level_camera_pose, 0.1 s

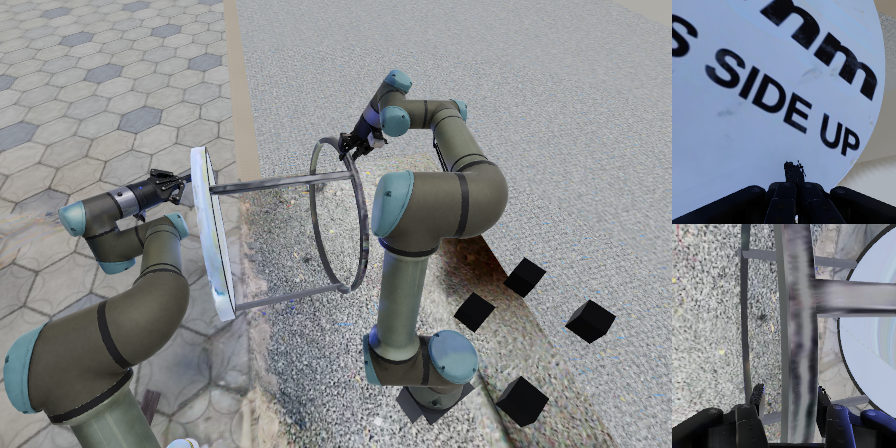R 38 744 900, -45 89 3, -86 -42 -30, 43. L -445 694 744, 55 28 78, -69 -37 62, 1. Camera 1321, 0 77 63, 100 0 0
R509686475455589503414458470043 L389674436555528578431463562001

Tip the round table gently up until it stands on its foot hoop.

R511687475455589503414457472042 L390673436556528578431463562000
